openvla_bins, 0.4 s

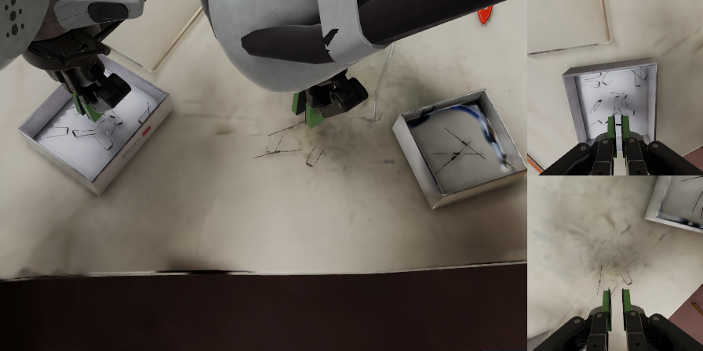R 49 -71 700, 5 49 87, 58 69 -43, 15. L -182 -77 717, 2 42 91, 78 56 -27, 9. Camera 689, -2 -38 -93

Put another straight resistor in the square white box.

125 132 141 139 131 142 43 122 128 137 125 133 138 0
